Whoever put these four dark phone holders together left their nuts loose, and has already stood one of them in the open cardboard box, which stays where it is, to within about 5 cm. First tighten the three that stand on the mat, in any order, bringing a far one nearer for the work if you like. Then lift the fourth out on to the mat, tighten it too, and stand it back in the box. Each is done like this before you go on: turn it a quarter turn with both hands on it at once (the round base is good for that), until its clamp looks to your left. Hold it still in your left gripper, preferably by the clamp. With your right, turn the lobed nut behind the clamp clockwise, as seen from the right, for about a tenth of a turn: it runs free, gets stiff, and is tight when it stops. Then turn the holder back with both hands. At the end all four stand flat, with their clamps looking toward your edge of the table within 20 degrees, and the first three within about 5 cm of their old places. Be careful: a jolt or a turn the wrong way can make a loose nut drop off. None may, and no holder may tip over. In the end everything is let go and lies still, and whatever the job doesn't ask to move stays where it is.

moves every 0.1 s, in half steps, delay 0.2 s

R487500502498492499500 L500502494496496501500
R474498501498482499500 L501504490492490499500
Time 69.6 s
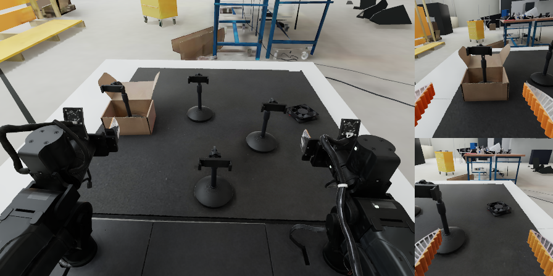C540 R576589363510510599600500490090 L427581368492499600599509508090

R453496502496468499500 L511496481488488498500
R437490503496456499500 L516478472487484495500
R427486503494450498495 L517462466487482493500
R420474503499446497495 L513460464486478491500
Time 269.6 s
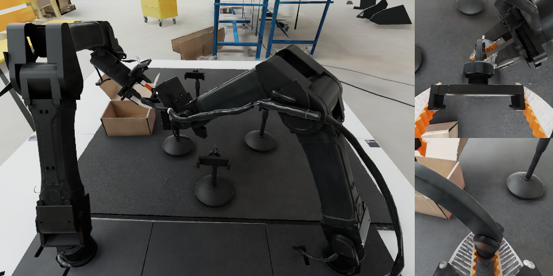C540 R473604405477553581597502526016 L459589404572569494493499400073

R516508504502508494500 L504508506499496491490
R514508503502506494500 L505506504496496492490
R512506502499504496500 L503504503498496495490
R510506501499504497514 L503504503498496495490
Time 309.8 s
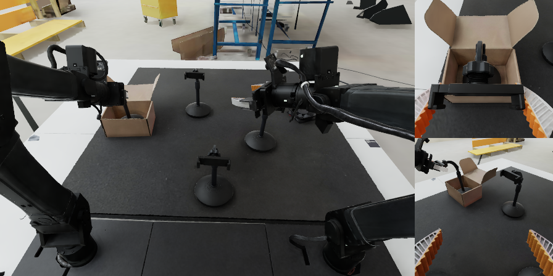C540 R524571384429531563566501575089 L423589412496556583600502504073

L502510505479500499490
L502510501482498498490
L504514501484498498490
L503516503485500499490
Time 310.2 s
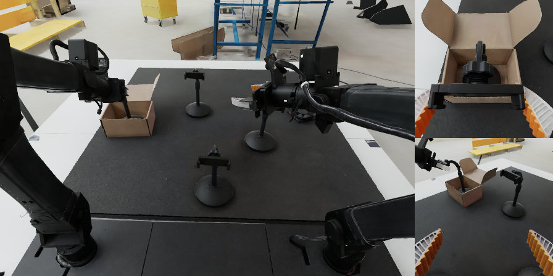C540 R524571384429531563566501575089 L422589415496560580600501504073

L504516501487500500490
L504516499487500500490
L504516495488500498490
L504516495488500498490
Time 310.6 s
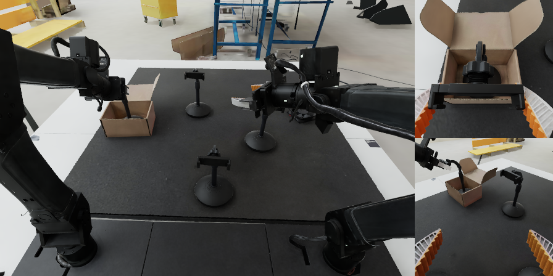C540 R524571384429531563566501575089 L422589416496562579600502503073

L504516495490498499490
L502516494490498499490
L503516492490498499490
L503516492490500499490
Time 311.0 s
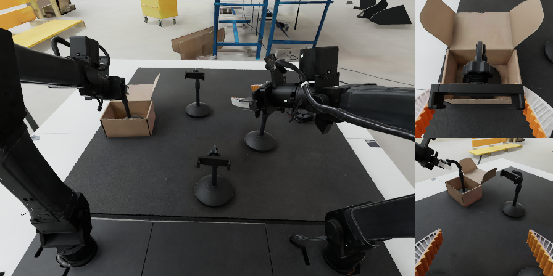C540 R524571384429531563566501575089 L422589416496562578600502503073

L503516491492500499490
L501516490492498499490
L501516490492498499490
L500516489492498499490
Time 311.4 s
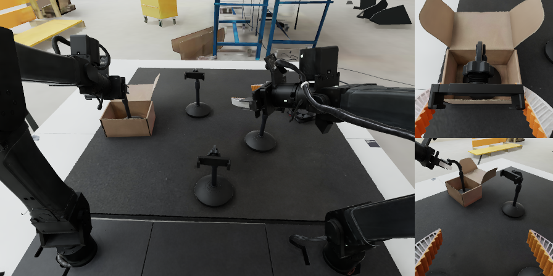C540 R524571384429531563566501575089 L422589417496563578600502503073

L500516489492498499490
L500516489494498500490
L500516489494498500490
L500516489494498500490
L500514489494498500490
L499514491494498500490
L499514491494498500490
L499514491494498500490
L499514491494498500490
L498512493
L498510493
L498510493
L498510493
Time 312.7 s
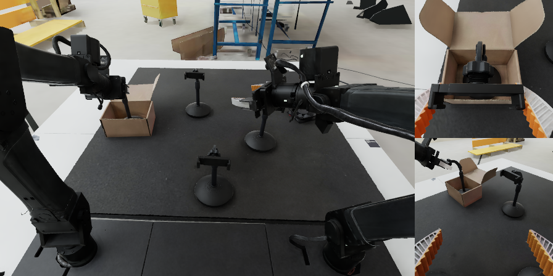C540 R524571384429531563566501575089 L422589417496563578600502504073

L498510493
L498510493496500499514
L498510493
L498508495
L502486513510504501489
L503476520514506503489
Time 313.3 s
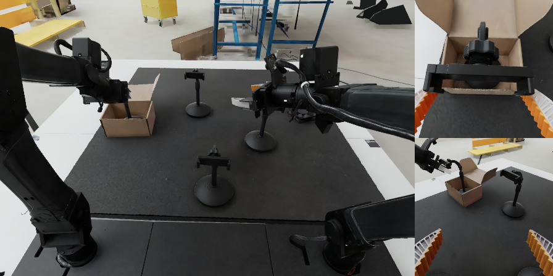C540 R524571384429531563566501575089 L422593413495569572600500506085

L503474522514506503494
L501474522514504503500
L503474522514504503500
L503476520514504503500
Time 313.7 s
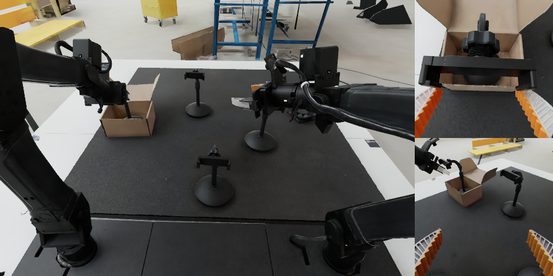C540 R524571384429531563566501575089 L422594413495570571600500506075

L502478518513504500500
L502484513508502501500
L502492505
L504496501
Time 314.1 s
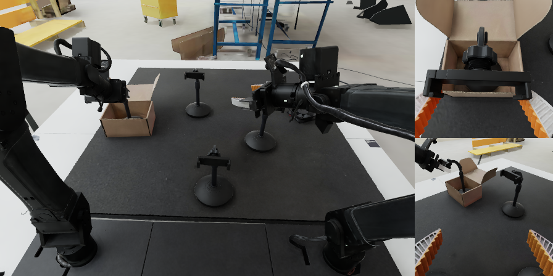C540 R524571384429531563566501575089 L422592415495566575600502505075

hold
L501502498498500499515
L499504496498500499515
L501492492496500499508
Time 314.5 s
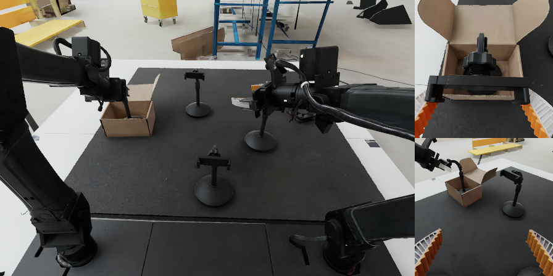C540 R524571384429531563566501575089 L422591416495565576600502505078

L500480487
L503454480494500498500
L504426472
L504414453
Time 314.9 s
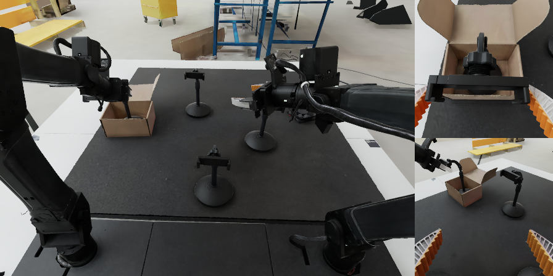C540 R524571384429531563566501575089 L422591415495566575600502505089

L505418432500500500500
L505448434
L504474446
L503496456492500499500
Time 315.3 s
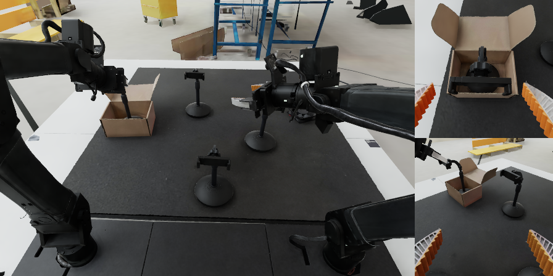C540 R524571384429531563566501575089 L422579412495563577600502505089

L503502463492500499500
L501500467494500498500
L500502470494500500500
L501508473492500499500
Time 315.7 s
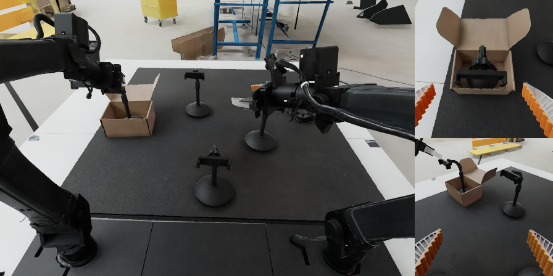C540 R524571384429531563566501575089 L422576408495563578600502505089

L505510474492500499500
L503510473492500499500
L502510475492500499500
L501506479494500498500
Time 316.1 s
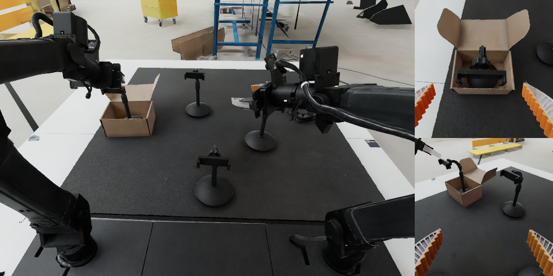C540 R524571384429531563566501575089 L422575408495563578600502505089

L501504485
L501504492
L503502497
hold
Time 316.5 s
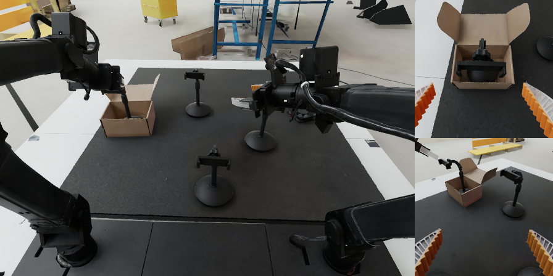C540 R524571384429531563566501575089 L423576405495565576600502505089

hold
hold
hold
hold
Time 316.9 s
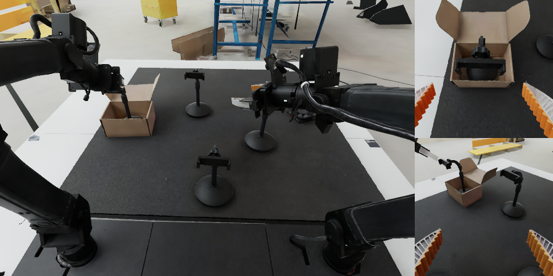C540 R524571384429531563566501575089 L423576405496565576600501504089

hold
hold
hold
hold
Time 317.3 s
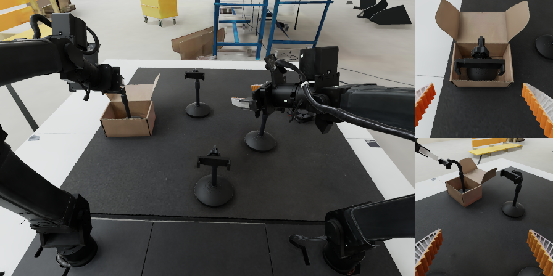C540 R524571384429531563566501575089 L423576405496565576600501504089

hold
hold
hold
hold
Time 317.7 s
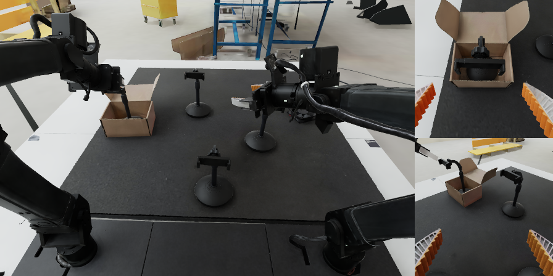C540 R524571384429531563566501575089 L423576405496565576600501504089

done
